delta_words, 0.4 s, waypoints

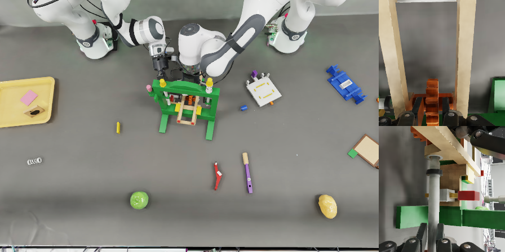R -162 998 510, 11 41 -91, -7 -91 -42, 12. L -30 978 487, -2 97 -23, 99 -1 -15, 22. Camera 1061, -4 95 32, 100 4 0

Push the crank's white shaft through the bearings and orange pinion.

R left 4 close 12 L left 2 up 3 near 1 tipaway 0 open 7
